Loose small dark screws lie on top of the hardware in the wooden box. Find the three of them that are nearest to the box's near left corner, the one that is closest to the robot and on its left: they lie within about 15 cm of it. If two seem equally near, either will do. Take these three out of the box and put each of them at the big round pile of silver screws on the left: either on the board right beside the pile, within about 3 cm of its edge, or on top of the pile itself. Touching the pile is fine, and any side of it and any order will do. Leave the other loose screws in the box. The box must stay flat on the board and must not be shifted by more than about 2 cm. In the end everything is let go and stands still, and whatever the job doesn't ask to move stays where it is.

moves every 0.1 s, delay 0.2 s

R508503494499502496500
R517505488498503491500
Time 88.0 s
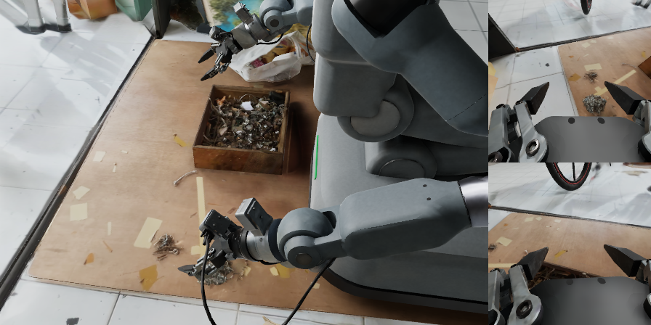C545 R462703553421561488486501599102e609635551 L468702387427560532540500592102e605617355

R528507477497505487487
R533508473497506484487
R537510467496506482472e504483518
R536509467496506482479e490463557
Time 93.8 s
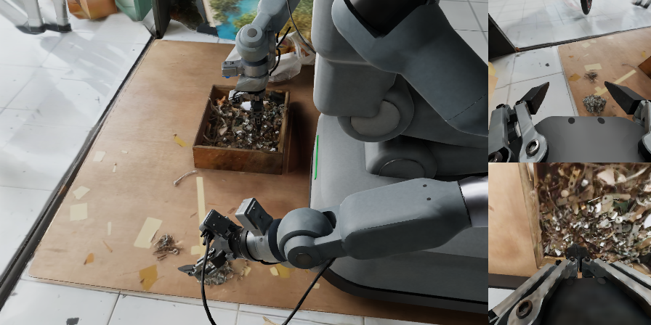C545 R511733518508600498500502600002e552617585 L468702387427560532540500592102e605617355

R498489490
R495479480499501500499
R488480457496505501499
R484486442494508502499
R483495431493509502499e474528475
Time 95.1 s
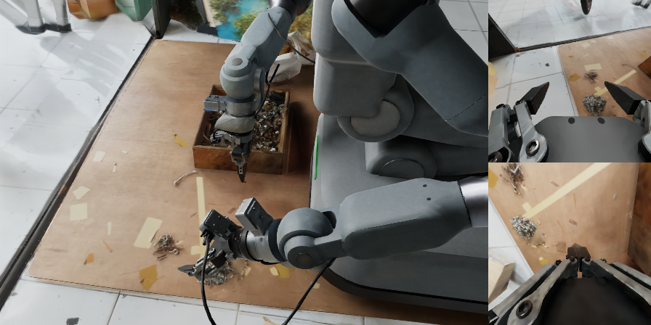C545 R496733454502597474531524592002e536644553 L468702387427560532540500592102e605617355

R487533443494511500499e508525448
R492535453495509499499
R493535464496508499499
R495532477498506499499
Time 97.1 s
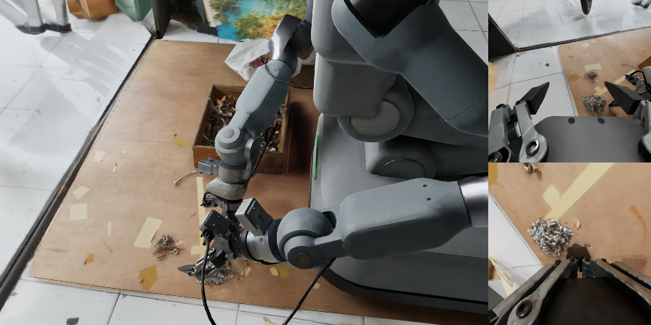C545 R488756422495593463548535580003e536656524 L468702387427560532540500592102e605617355

R500498501
R500492503
R501487506e494496512
R502475515502502499500e497495520
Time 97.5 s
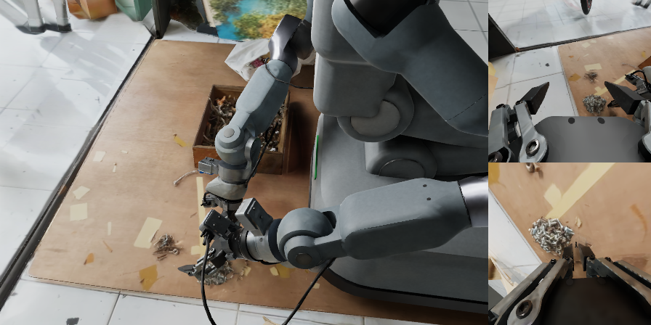C545 R489755422495593463548535581012e536656526 L468702387427560532540500592102e605617355

R503467524504504499500
R507461537504507498506
R512460546504508497506
R514464556506509496507
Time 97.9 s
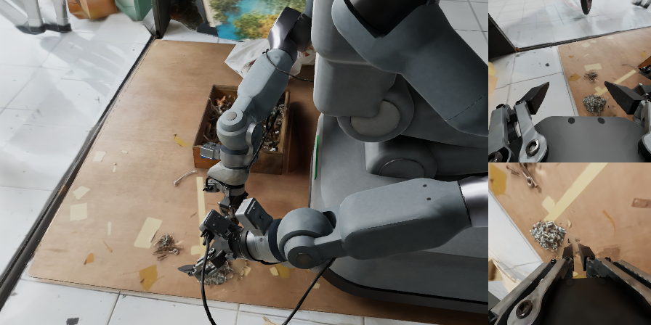C545 R491744432496595468553529579014e538654535 L468702387427560532540500592102e605617355

R515466556505509496500
R516471559505509497500
R516476562506509497500
R517479562506509496500
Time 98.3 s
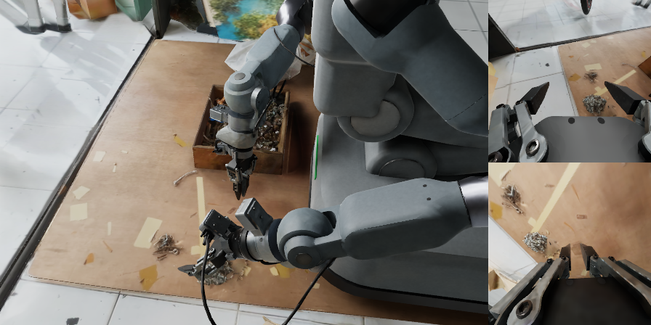C545 R498732457498597477565519574020e544648552 L468702387427560532540500592102e605617355

R517482564506510496500
R517487566507510496500
R518490565507509496500
R517496565506509496500
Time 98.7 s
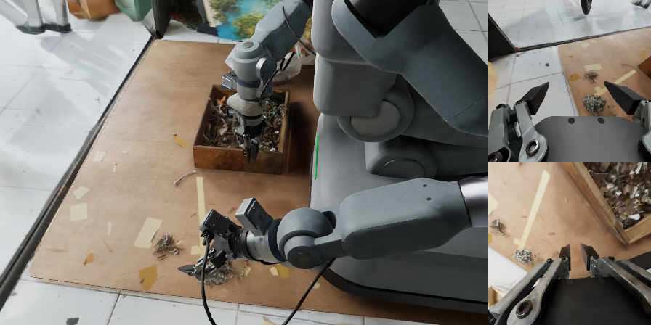C545 R505726483502599487575507566020e553638568 L468702387427560532540500592102e605617355

R517501566507509496500
R515511560507509497500
R513518551506508497500
R510526536504506497500
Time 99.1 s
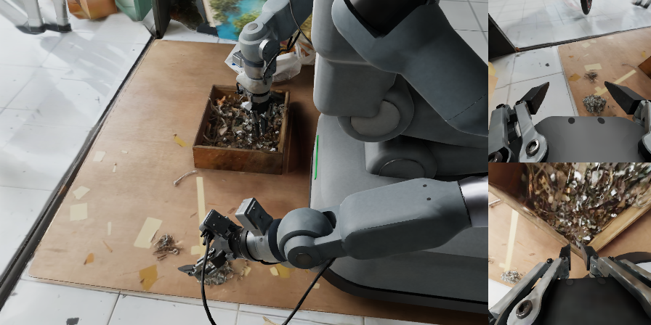C545 R512727508506600495583498556020e562628579 L468702387427560532540500592102e605617355

R505530524502503499500
R503526511
R503521506
R500511501
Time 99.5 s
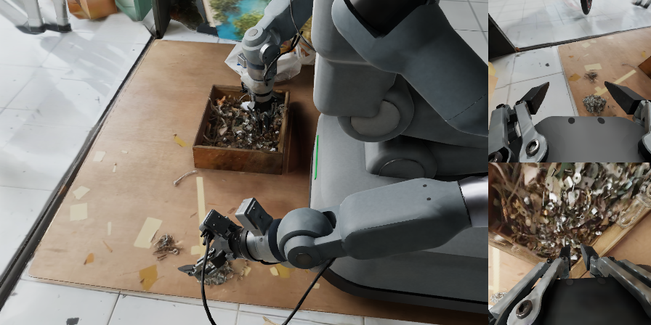C545 R515736518508600498585494552020e565625581 L468702387427560532540500592102e605617355

R500504502
R500500501
hold
hold
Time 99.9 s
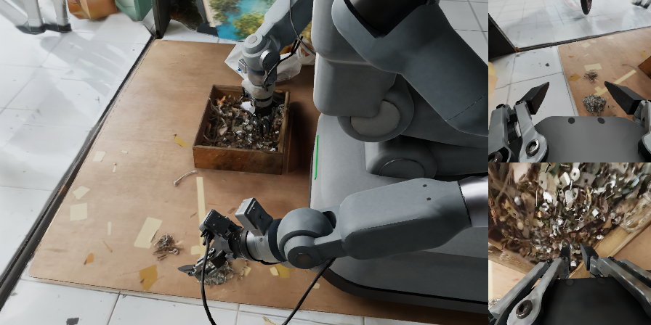C545 R515740519508600498585494552020e565626580 L468702387427560532540500592102e605617355

R499502502
R498504504
R499504503
R499505502
R499506500
R500505501
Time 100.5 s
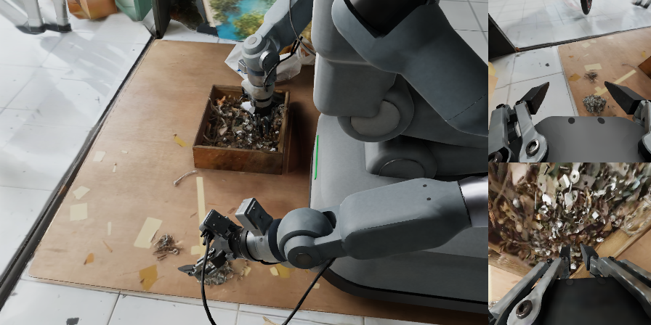C545 R515742520508600499585494552020e565626580 L468702387427560532540500592102e605617355

R500503500
R500503500
R500504500
R501504500
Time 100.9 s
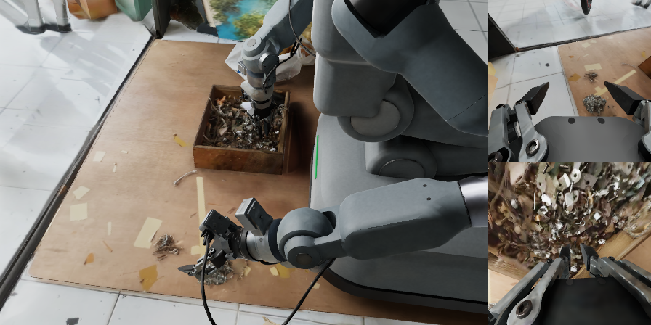C545 R514743520508600498585494552020e565627579 L468702387427560532540500592102e605617355

R500500500
hold
R500499500
R500498500
hold
R500500501500500500480
R500501501500500500480
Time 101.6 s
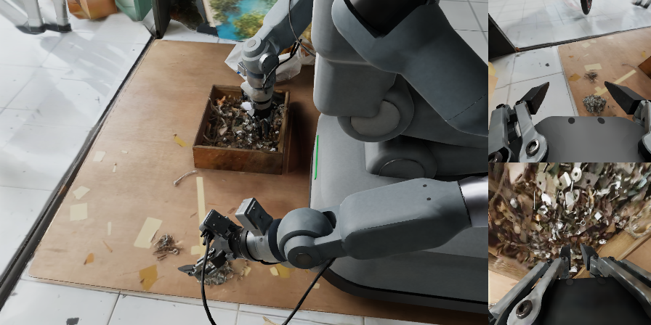C545 R514743520508600498585494552020e565627579 L468702387427560532540500592102e605617355

R500501501500500500488
hold
R500494501
R500487501
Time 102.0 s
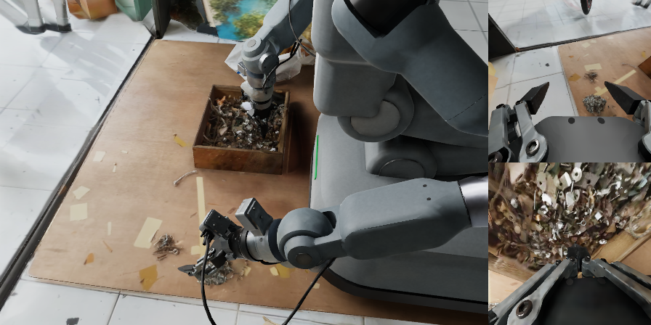C545 R514744520508600498585494552002e565626580 L468702387427560532540500592102e605617355

R500472500
R497461499
R496473498
R496489497
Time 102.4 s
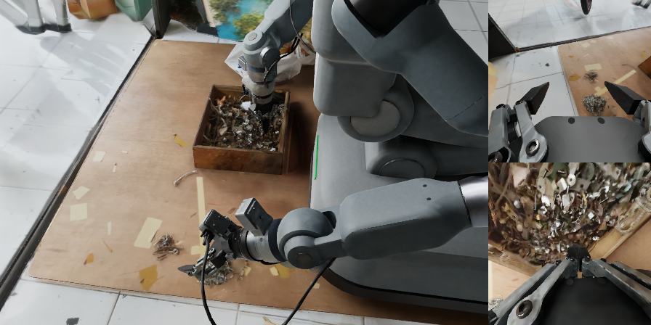C545 R516735521509600499585493552002e565624581 L468702387427560532540500592102e605617355

R499498499
hold
hold
R496489490
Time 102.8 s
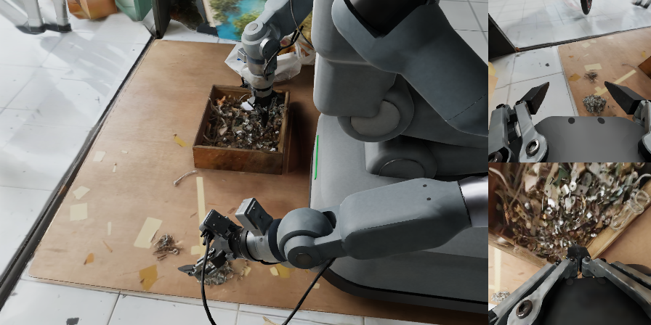C545 R515732520508600498585494552002e565622583 L468702387427560532540500592102e605617355

R492480480499500501499
R483482456495498503499
R479488443493497503499
R476495433492496504499
R476501433493496504499
